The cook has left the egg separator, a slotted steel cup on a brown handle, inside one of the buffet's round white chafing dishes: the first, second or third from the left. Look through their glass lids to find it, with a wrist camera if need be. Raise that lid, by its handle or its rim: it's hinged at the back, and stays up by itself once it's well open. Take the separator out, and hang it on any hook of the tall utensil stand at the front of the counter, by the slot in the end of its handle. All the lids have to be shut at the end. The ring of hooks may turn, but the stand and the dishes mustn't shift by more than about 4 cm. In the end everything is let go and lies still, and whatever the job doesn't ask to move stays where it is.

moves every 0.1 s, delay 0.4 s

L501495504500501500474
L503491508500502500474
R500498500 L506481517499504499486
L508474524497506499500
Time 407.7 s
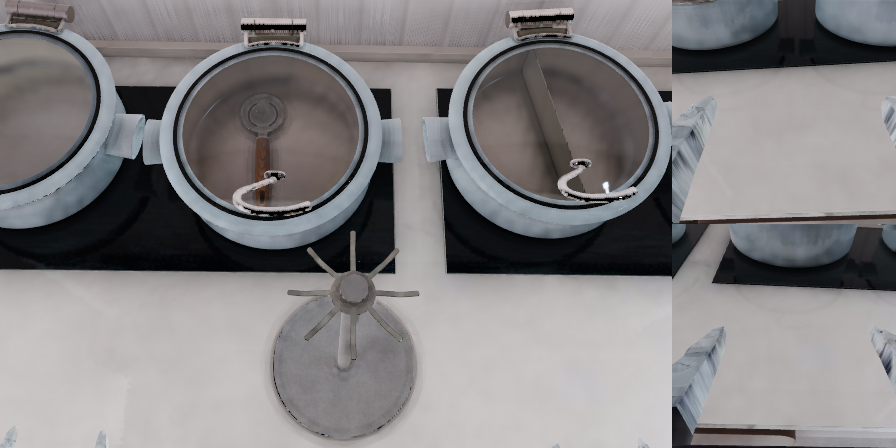C568 R580700260502515599600497498101 L415697264503512599600505497101

L509477526496506499500
L511484525496506499500
L506494518496503500500
L502500511496500500500
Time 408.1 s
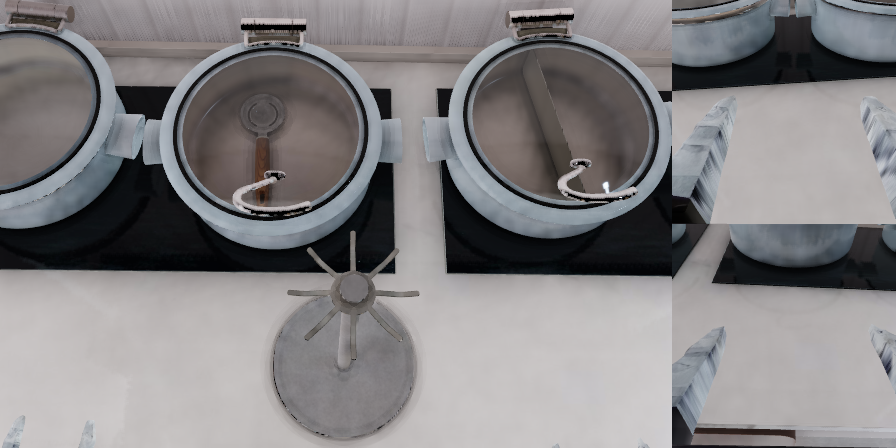C568 R580700260502515599600497498101 L416691268505509599600505495076

L502501506
L501499504
L501499503
L502499503
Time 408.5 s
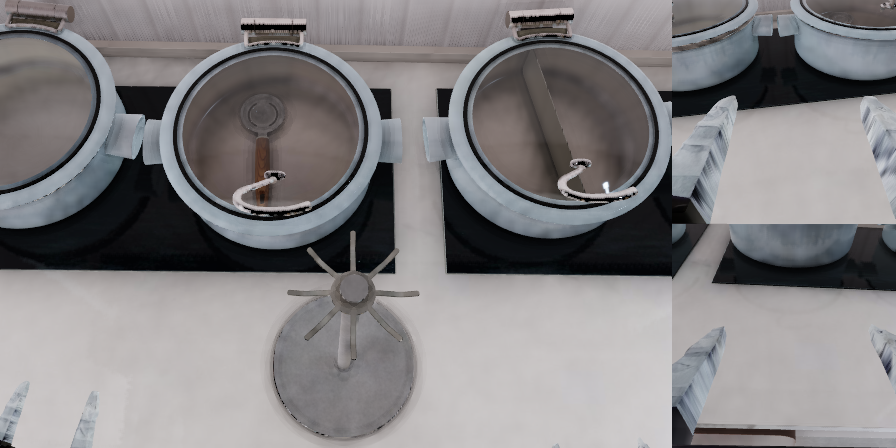C568 R580700260502515599600497498101 L420684276512511599599504488076

L503499503500500500500
L503499503
L504500503
L505499504499501499500
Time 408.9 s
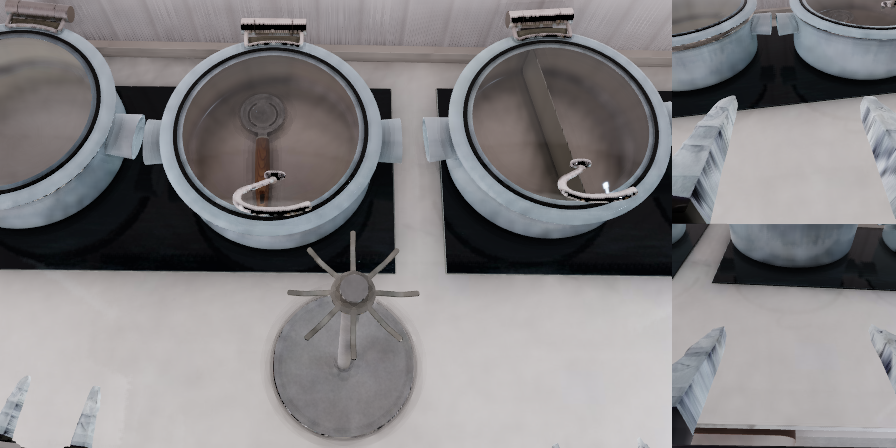C568 R580700260502515599600497498101 L420683277512512599599504487076

L513493515498504499500
L520487525499506499500
L541486539498514499500
L543490550496511500500
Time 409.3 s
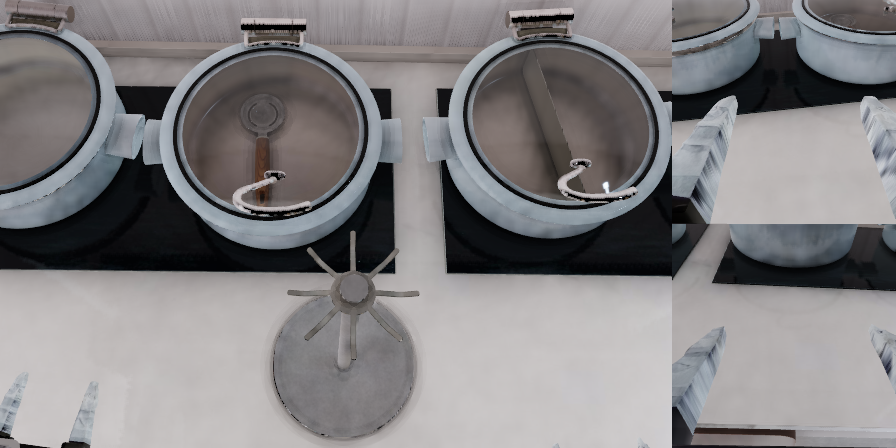C568 R580700260502515599600497498101 L419682278511511599599504488076

L550501552495510501500
L555509550495509501500
L562519544494510501500
L565524539494509502500
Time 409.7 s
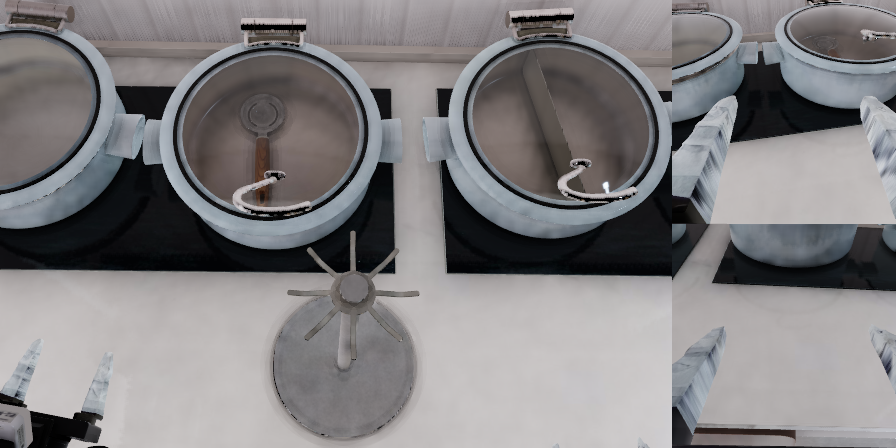C568 R580700260502515599600497499101 L427674288518507598598502482076

L562528530495508502500
L559529523496508502500
L544526515496506502500
L532521511497504502500
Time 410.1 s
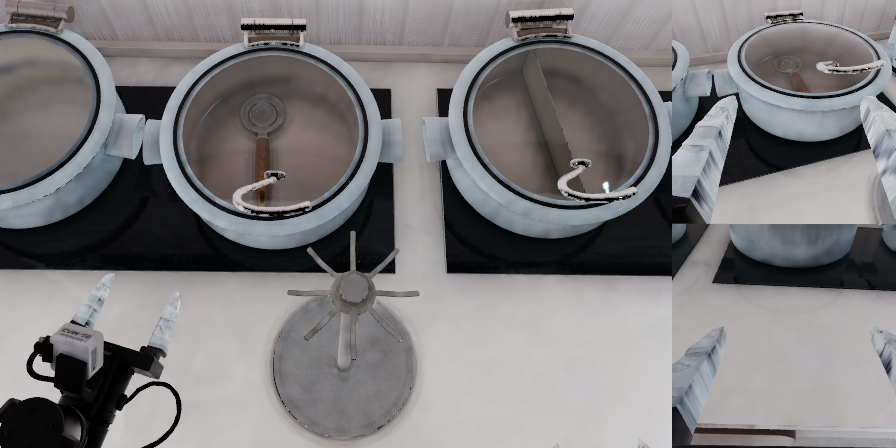C568 R580700260502515599600497499101 L446673305528507596596500472076

L517513505498502501500
L508507502
L503504500
L502502500
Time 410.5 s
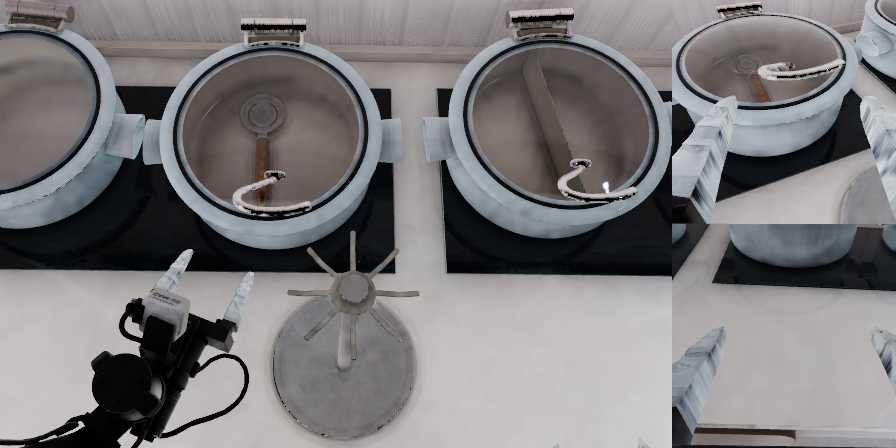C568 R580700260502515599600497499101 L465680313535510593593500464076

L502501500
L502501500
hold
hold
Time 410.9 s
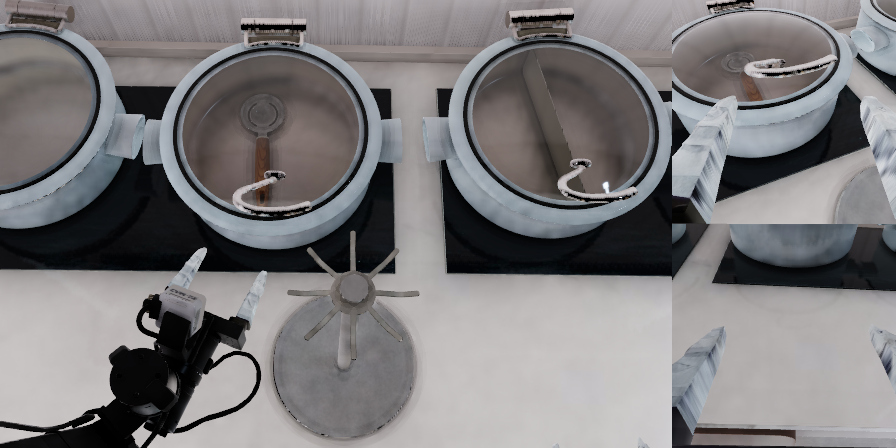C568 R580700260502515599600497499101 L468681314536511593593500464076

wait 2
L502508504498500500460
L505516509497500499460
L509531518494500498472
L511542525492499498491
L511545531492499499500
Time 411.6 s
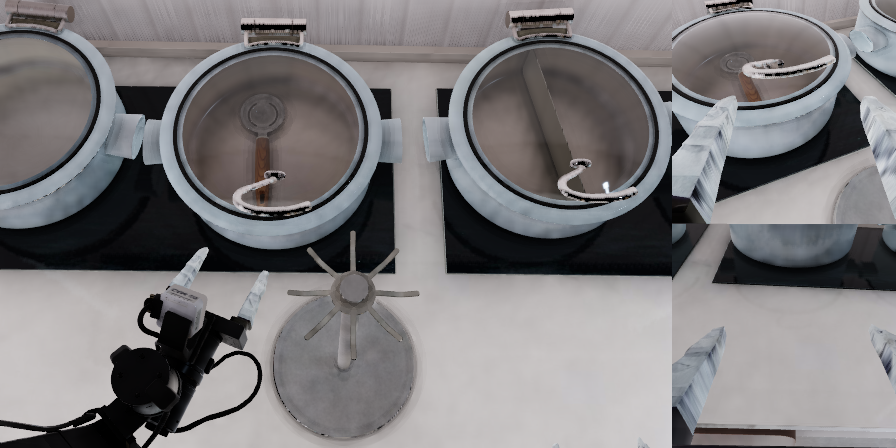C568 R580700260502515599600497499101 L468682314536511592593500463068

L512541534492499500500
L511528536495499501500
L511516537
L508502532
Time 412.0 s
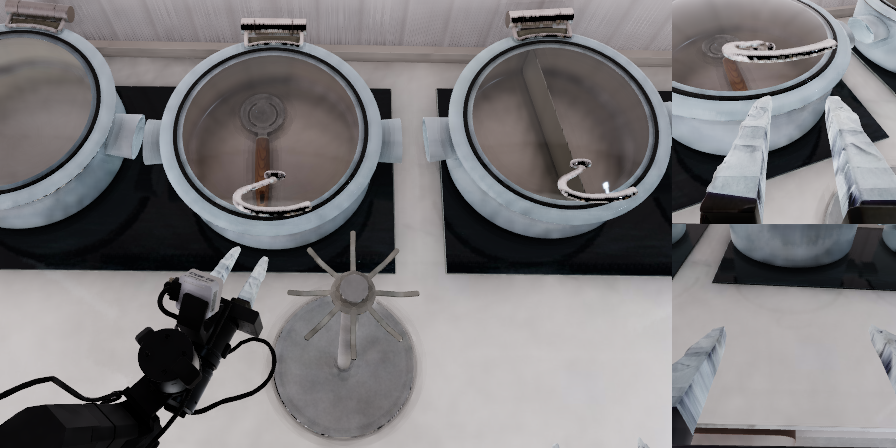C568 R580700260502515599600497499101 L472691320538516591593493463034

L505494527
L502475520
L499459516
L497443517
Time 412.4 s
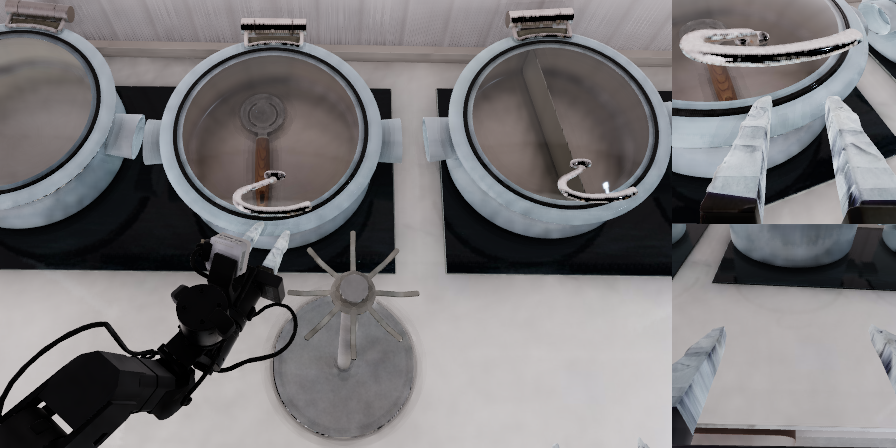C568 R580700260502515599600497499101 L478699333538521590593491463034

L496427522505499496500
L495413528510499493500
L494413529511498493500
L493425529510497495500
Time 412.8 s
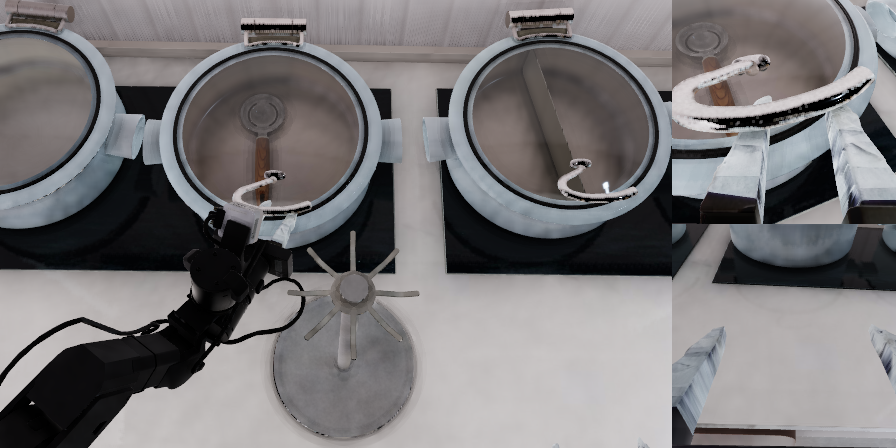C568 R580700260502515599600497499101 L480697339537530588593493463034

L493434528508498496500
L492442528507498497500
L492447528507497498500
L492453528508497498500
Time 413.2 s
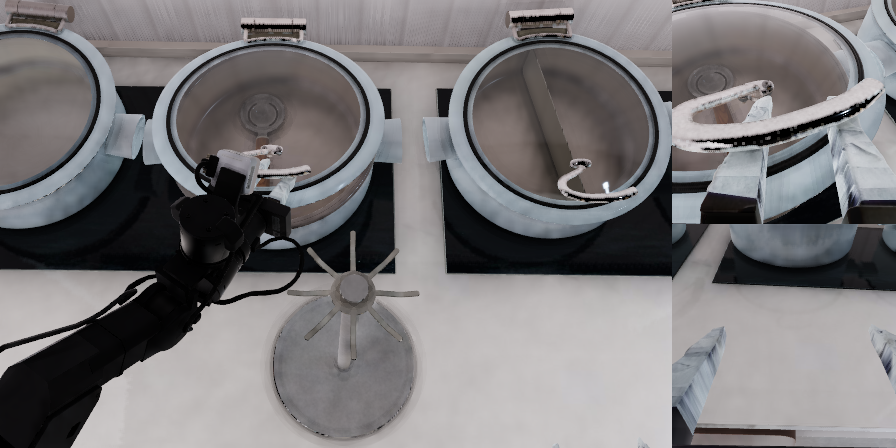C568 R580700260502515599600497499101 L481678347539529587592491462034

L492456528508497498500
L491462527507497498500
L491465526507497499500
L491470523507497499500
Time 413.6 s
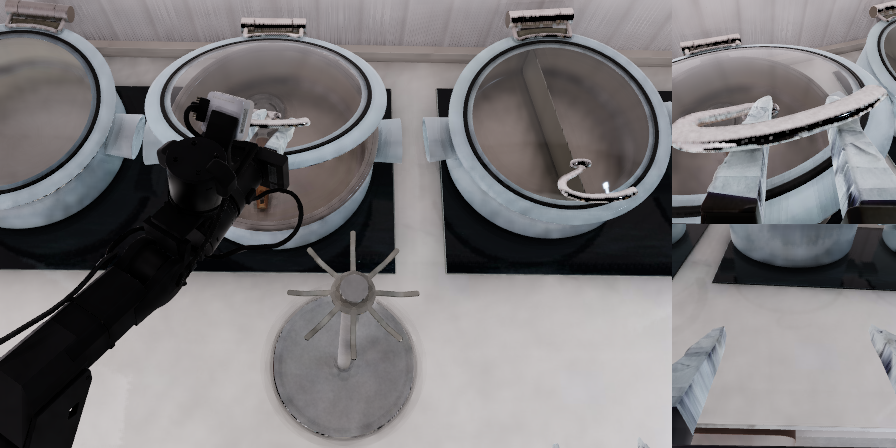C568 R580700260502515599600497499101 L481663356539527588592491463033

L491473521506498499500
L491477517505498499500
L491479515506497499500
L491483511505497499500
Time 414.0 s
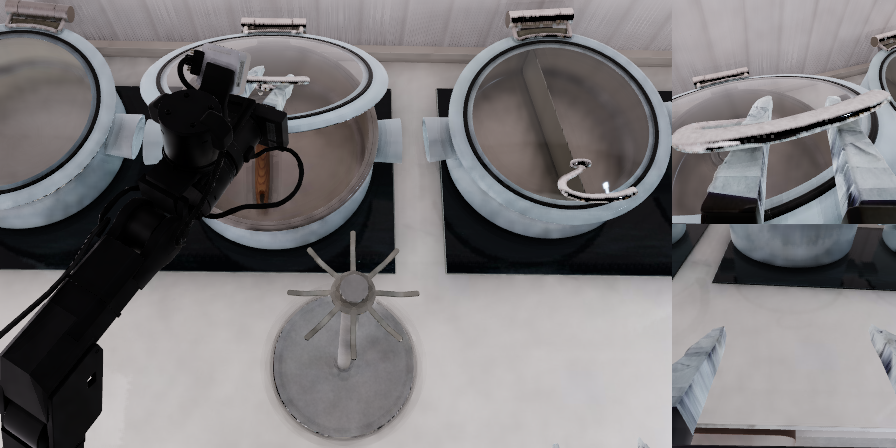C568 R580700260502515599600497499101 L481653364538524589593491463033

L491486508505498499500
L491487506505498499500
L491487504504498499500
L491488502504498499500
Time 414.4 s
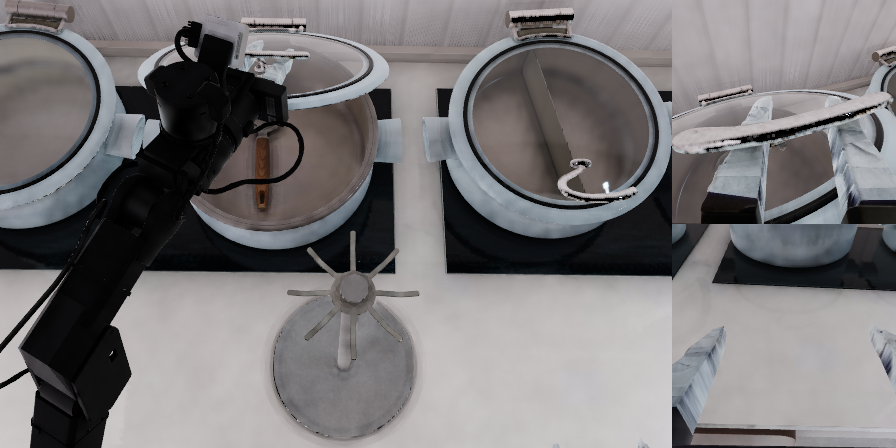C568 R580700260502515599600497499101 L481649368538522590593492463033

L491488500504498499500
L490490496503498500500
L490492492503498500500
L488490485503499499500
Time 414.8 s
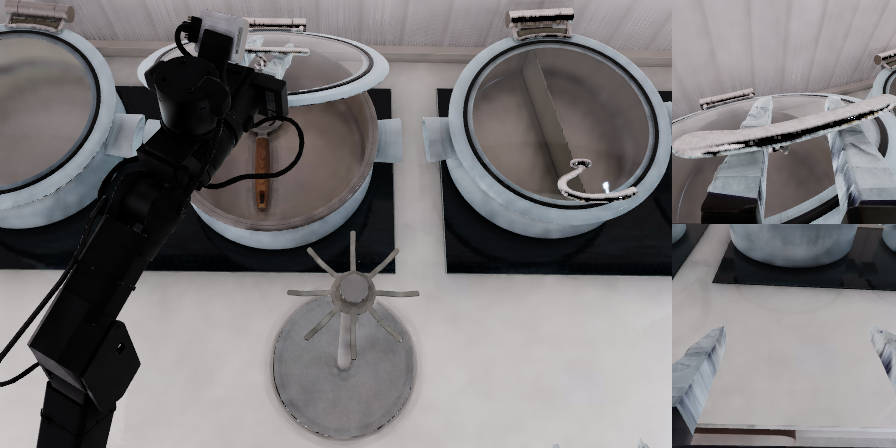C568 R580700260502515599600497499101 L481649370537522590593492463033

L487490478
L484487469
L483484463
L481482455
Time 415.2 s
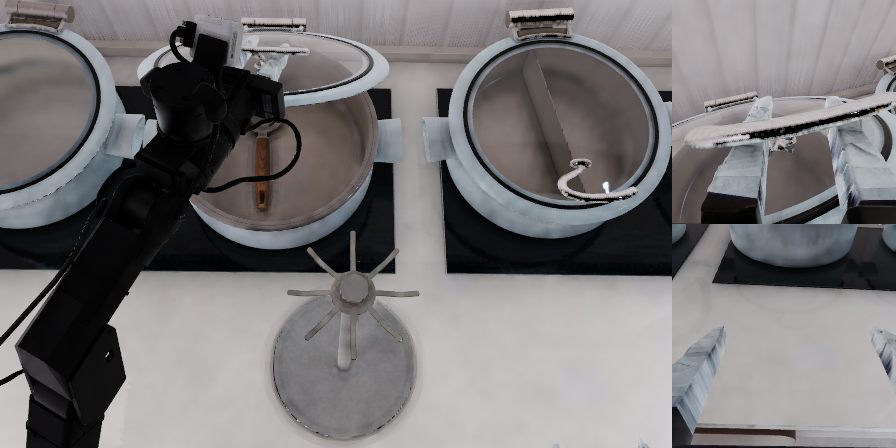C568 R580700260502515599600497499101 L479648369536519591593492465033

L480480449
L481497449498498502500
L483514452493497505500
L491538465488496507500
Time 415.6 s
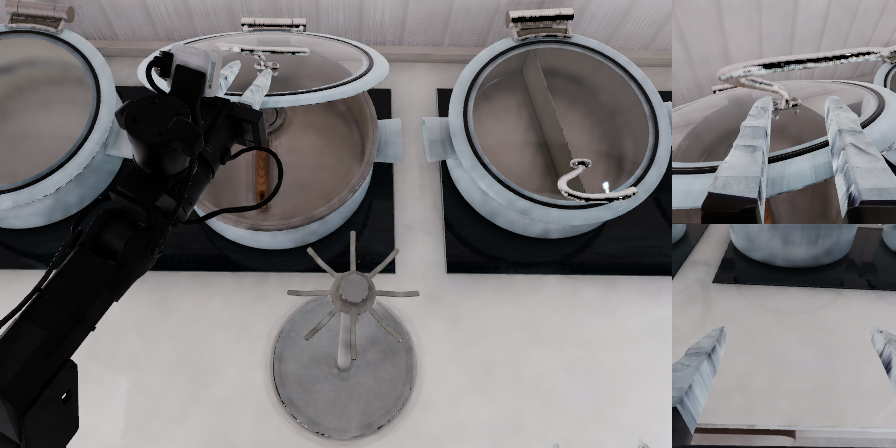C568 R580700260502515599600497499101 L474648359536520591593493465033

L496556478484495509500
L501565492482495509500
L502566502481494508500
L503565513482493506500
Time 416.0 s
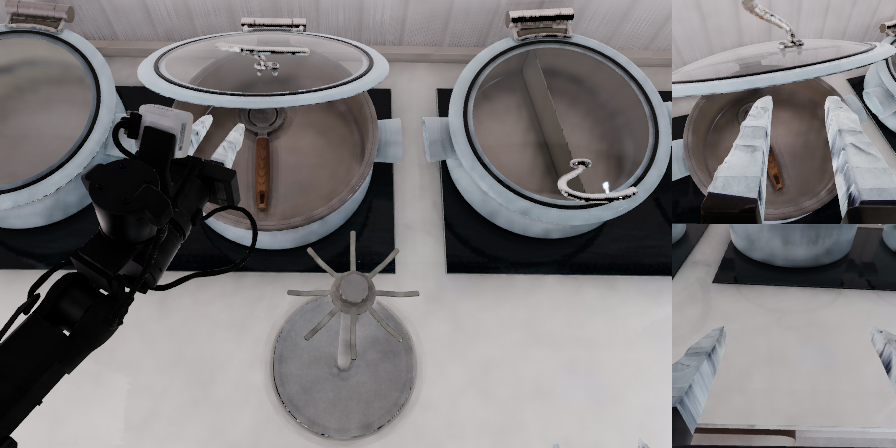C568 R580700260502515599600497499101 L467651342531527591595495469033

L504564520483493505500
L503560524484493504500
L501558526485493504500
L500545522488494504500
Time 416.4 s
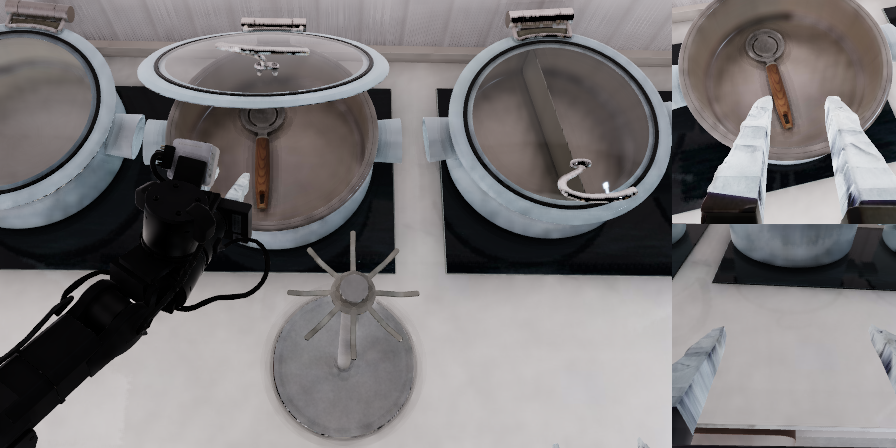C568 R580700260502515599600497499101 L467674339520550584598498478033

L499534516491496503500
L498519509496498502500
L497508504
L498501502
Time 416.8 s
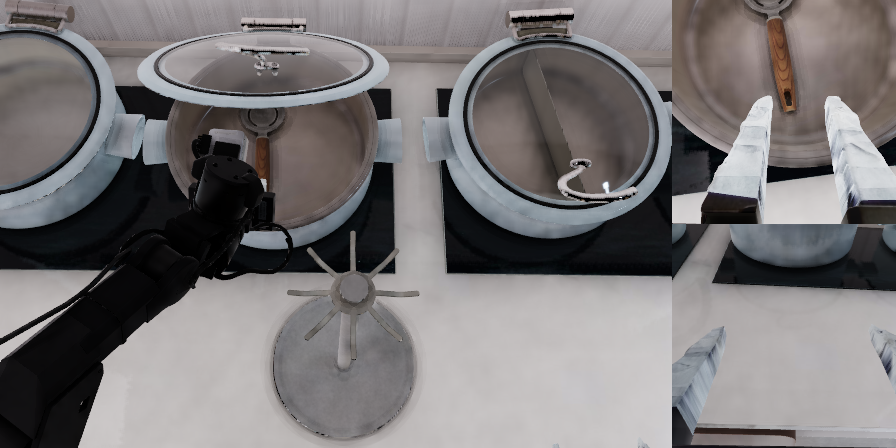C568 R580700260502515599600497499101 L469694347510567574599499487033

L498499502
L497499501
L497499501
L497499501
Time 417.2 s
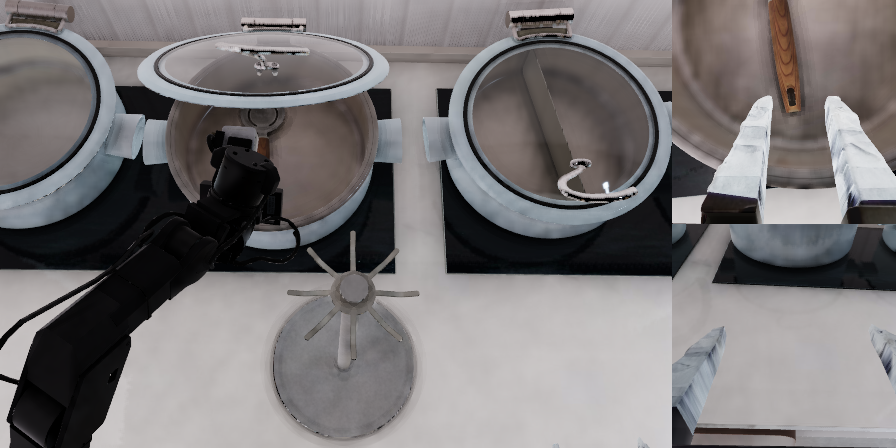C568 R580700260502515599600497499101 L469701349507571570599501489033

hold
hold
hold
hold
L500506505498498500513
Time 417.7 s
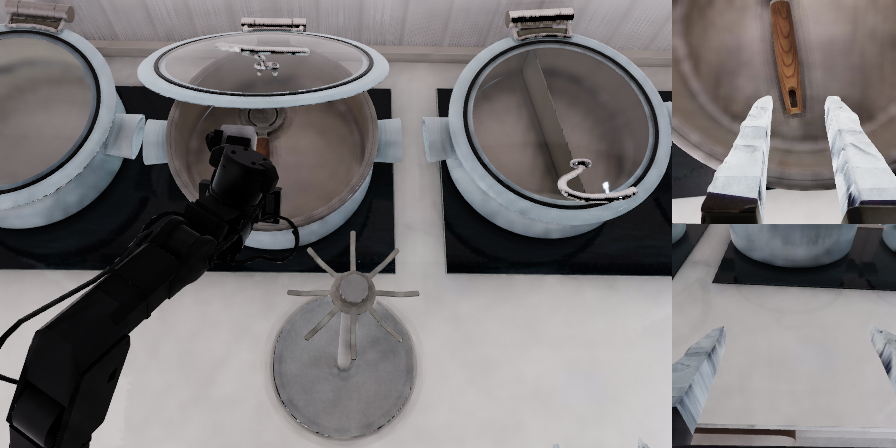C568 R580700260502515599600497499101 L469701350507571570599501490033

L500512511497496499513
L500522519495494500507
L499531522492493501500
L500533523492494501500
L500532522492495501500
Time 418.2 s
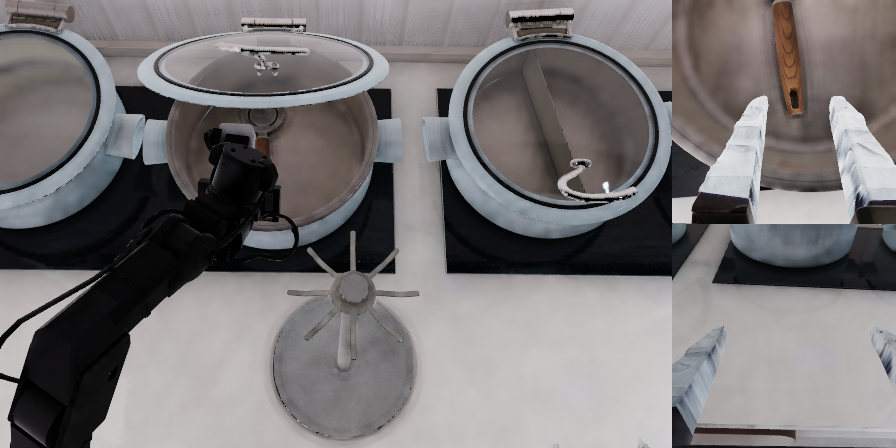C568 R580700260502515599600497499101 L469701351506571570600500491042

L500533519494496500500
L500535517496497500500
L500537512496498501500
L500535509
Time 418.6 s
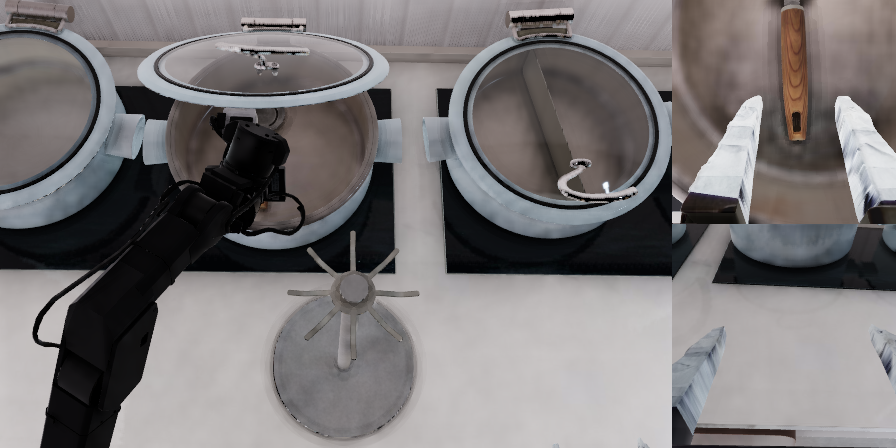C568 R580700260502515599600497499101 L468708359500576564600500500045

L501529505
L500523501
L501513499
L501505499
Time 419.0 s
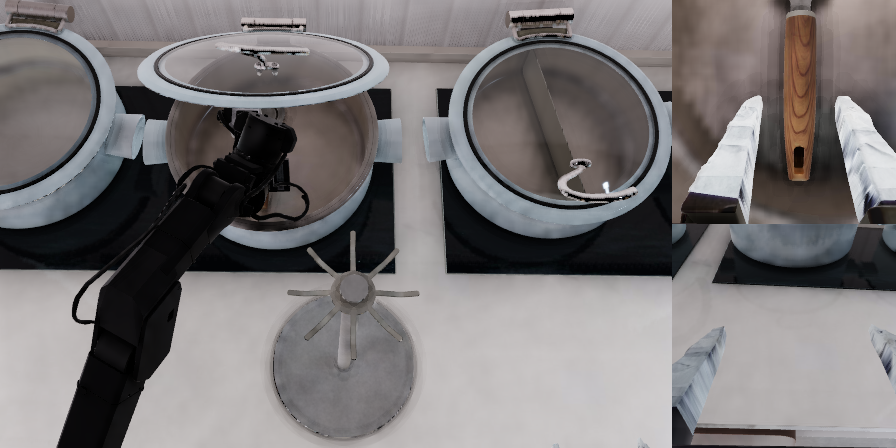C568 R580700260502515599600497499101 L468718365497579561600500504045

hold
hold
hold
hold
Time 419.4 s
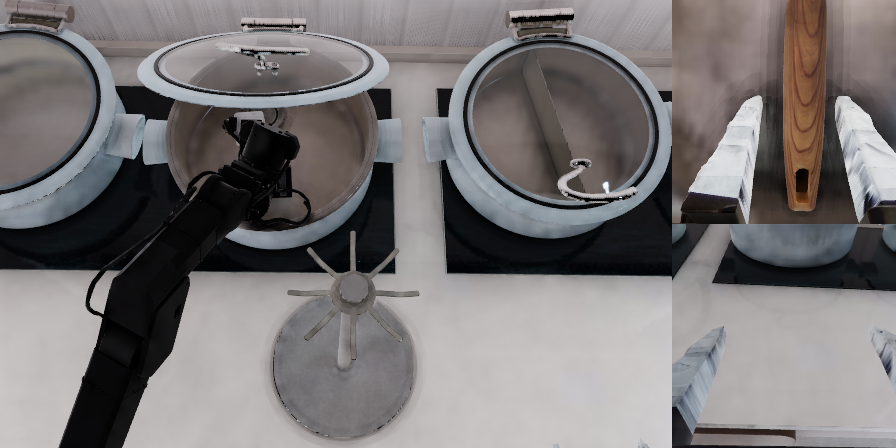C568 R580700260502515599600497499101 L468726365497580560600501505045

L501500500500500499460
L500500500500500499460
L500500500500500500469
L499500499500500500477
L499500500500500500477
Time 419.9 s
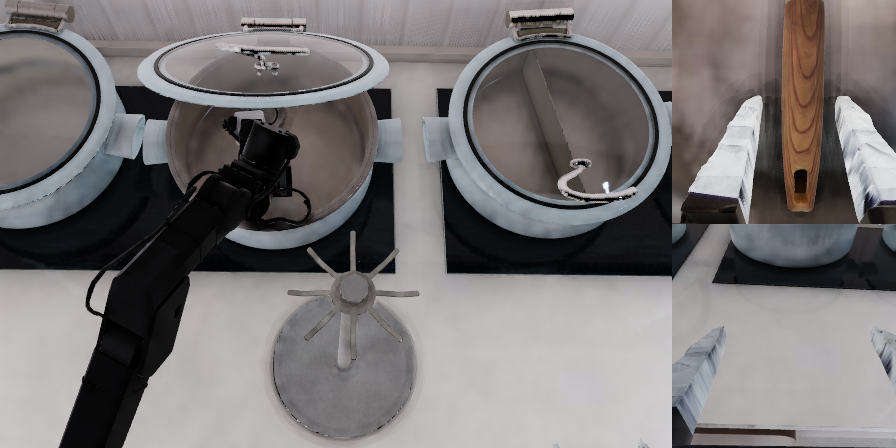C568 R580700260502515599600497499101 L468726366497580560600500505038

L500500499500500500477
L500500500
hold
hold
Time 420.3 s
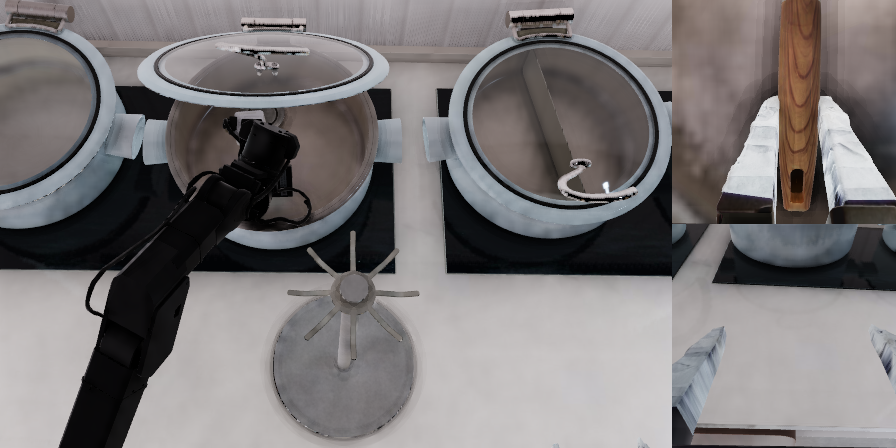C568 R580700260502515599600497499101 L468726366498579561600500504024

hold
L500493500
L500486500
L500469500503500500490
L500456500506500500490
L500451497507502500490
L501452494508503499490
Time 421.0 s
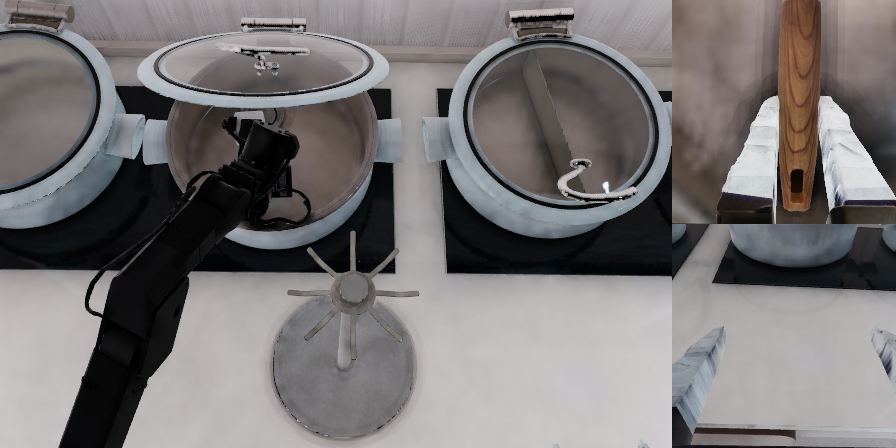C568 R580700260502515599600497499101 L468725365497580560600501504024

L500466490506504499490
L498478488505505500490
L497484485504506500490
L496485483504506499490
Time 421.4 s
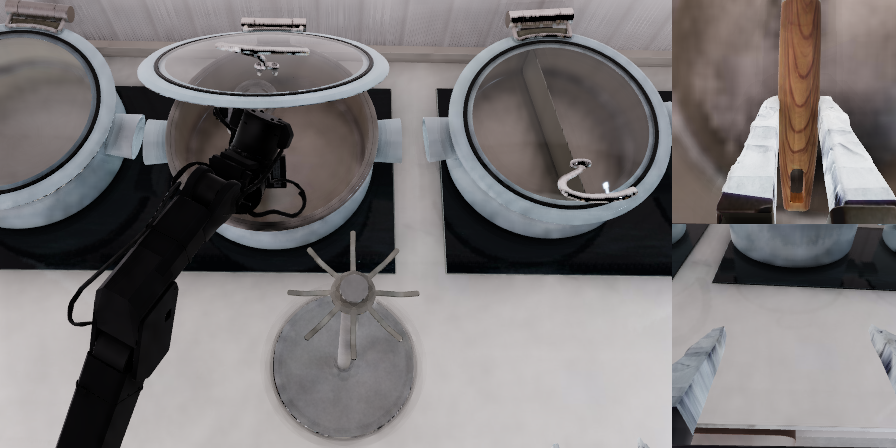C568 R580700260502515599600497499101 L467713364497577563600501504024

L494483480506507498490
L493481478506508498490
L489479474506507497490
L488476472507507496490
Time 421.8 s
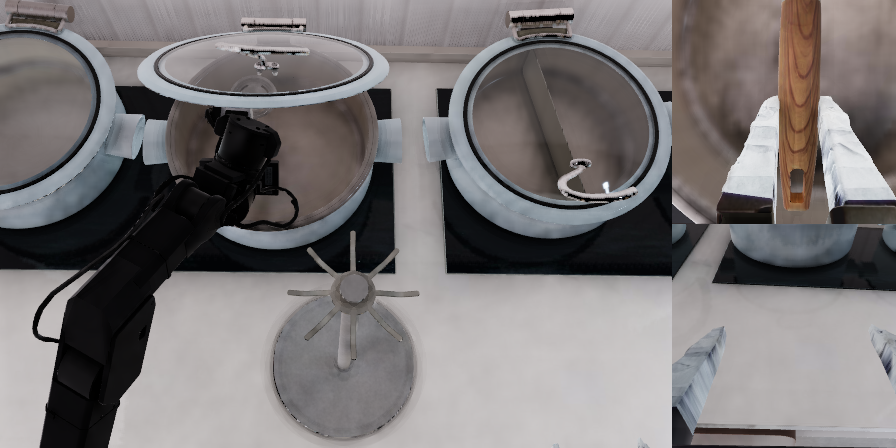C568 R580700260502515599600497499101 L466707360501574567600501497024

L485474465506506494490
L484471461506505492490
L483464454505504486490
L484460449503502481490
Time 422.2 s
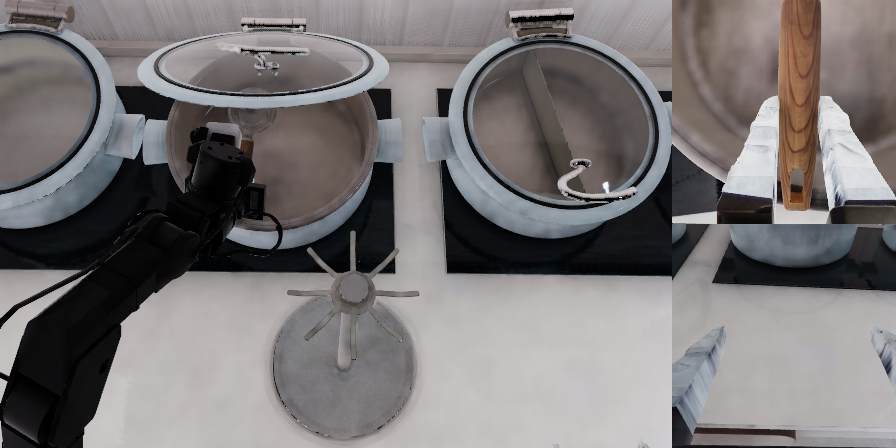C568 R580700260502515599600497499101 L463704351511571570599499486024

L494461461496496476490
L506465475489492472490
L513470485484490472490
L515476487481490474490
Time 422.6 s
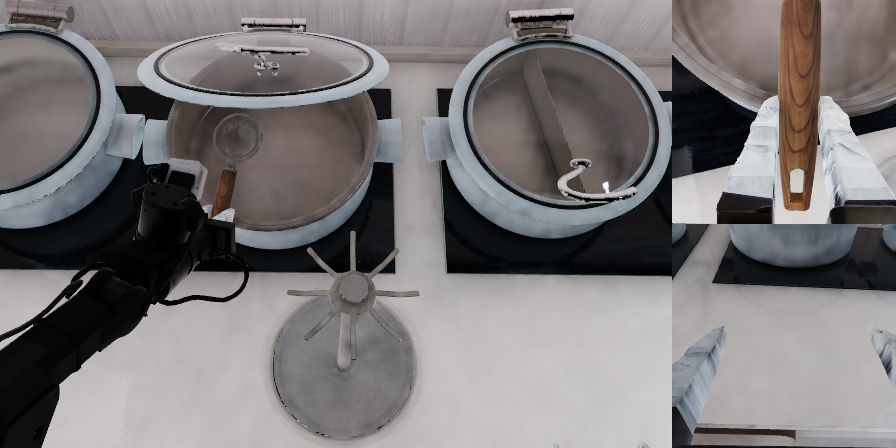C568 R580700260502515599600497499101 L458698335526567570596485478024

L515477488480490476490
L515477487479490477490
L513477485477490478490
L512477484476489479490
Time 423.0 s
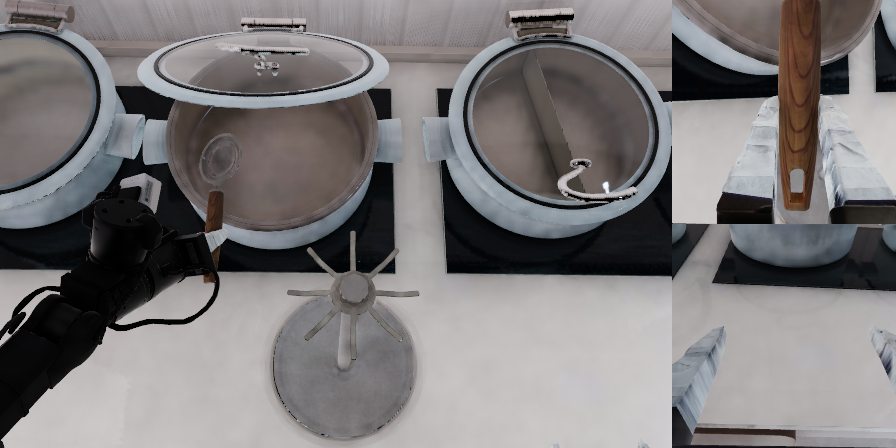C568 R580700260502515599600497499101 L461687324544567560584446498024

L511476483475489480490
L511476481474490481490
L509475480473489483490
L508475480473489484490
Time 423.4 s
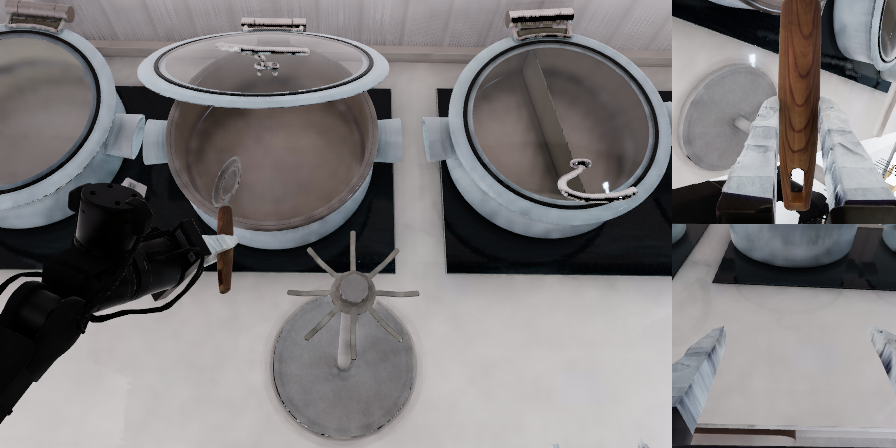C568 R580700260502515599600497499101 L466679316559568544560427534024

L508474478473490484490
L507474477472490485490
L505473476471490487490
L504472476470491488490
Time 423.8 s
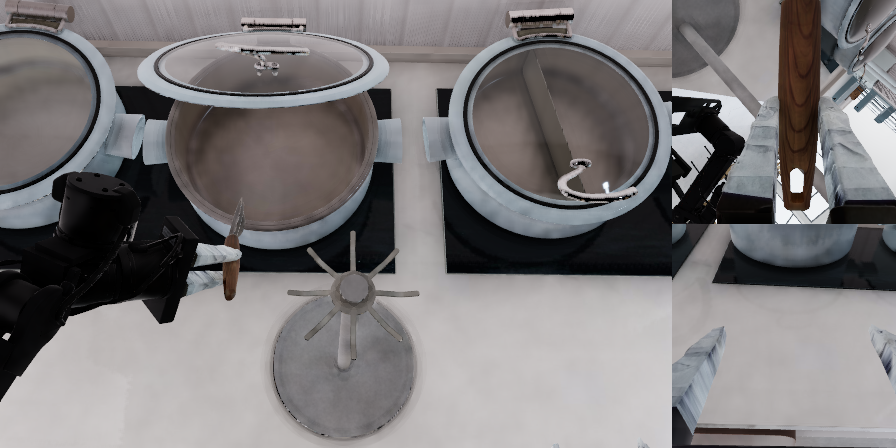C568 R580700260502515599600497499101 L470670307571566527532437571024

L512475481477493491490
L520478486484495493490
L524484490493499496490
L524489495
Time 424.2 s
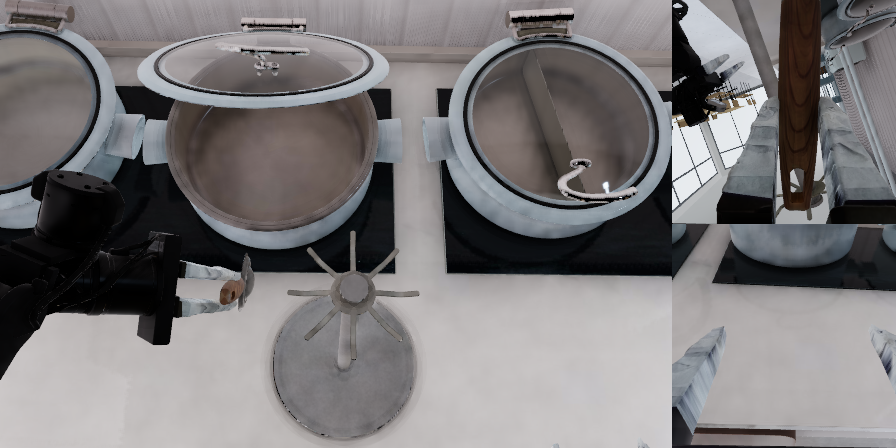C568 R580700260502515599600497499101 L473660297580559510509471595024

L515495498
L508498498
L503499499
L502499500
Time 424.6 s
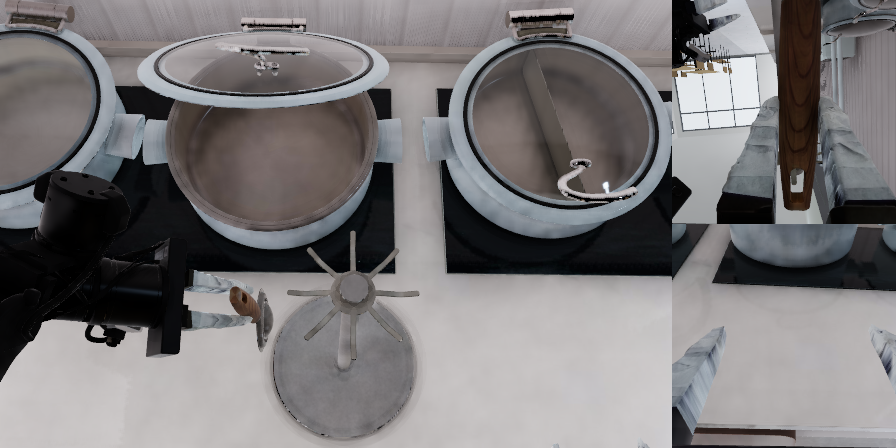C568 R580700260502515599600497499101 L479652292584554505499492600024

L502499500
L502499500
hold
hold
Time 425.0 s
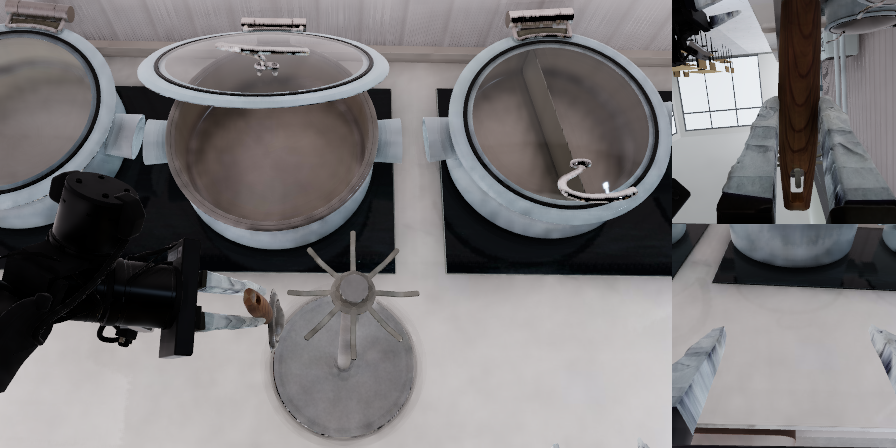C568 R580700260502515599600497499101 L481652291584554504501492600024

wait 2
L503496500
L505493501
L509491501501501500490
L511490501
L512492501
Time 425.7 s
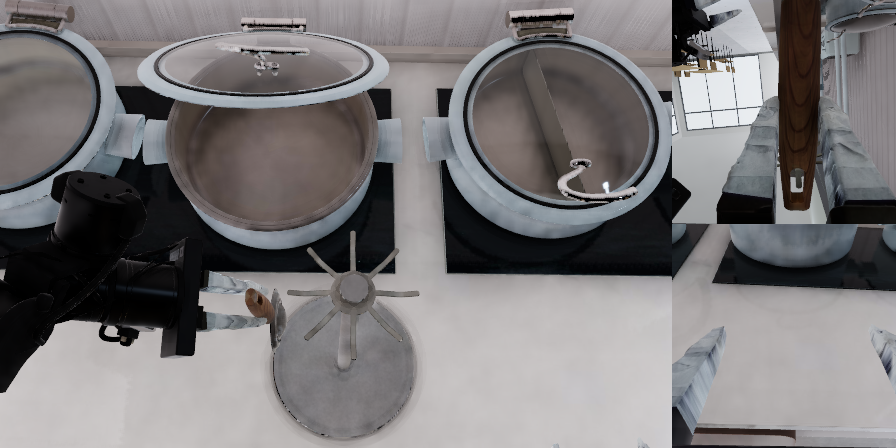C568 R580700260502515599600497499101 L482651291584554504501491600024

L512495502
L512500501
L512503501
L512504500
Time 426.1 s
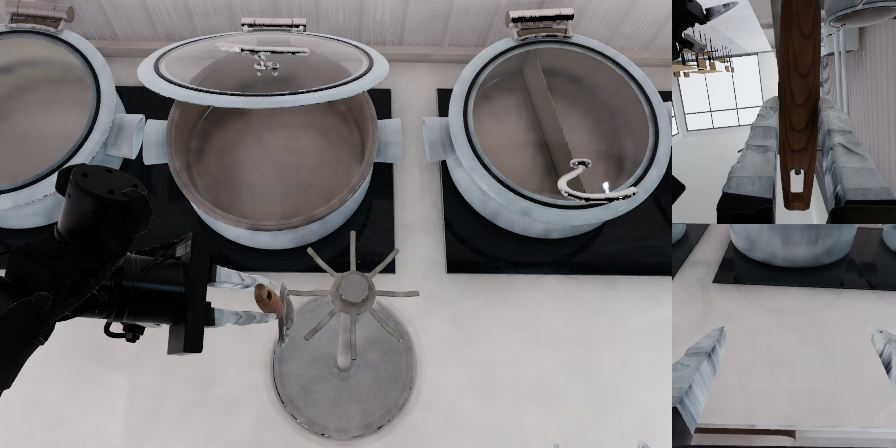C568 R580700260502515599600497499101 L485647292585553505501490599024

L511503499
L508502499
L506503499
L507504500
